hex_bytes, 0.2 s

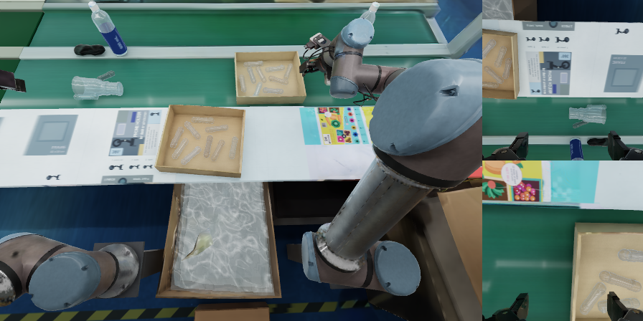R 312 667 649, -3 90 43, -100 -1 -5, 88. L -472 341 286, -3 87 49, -100 -2 -4, 88. Camera 777, 2 93 36, 100 -2 0

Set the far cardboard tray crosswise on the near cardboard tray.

808809809800800800000800800800800800800000
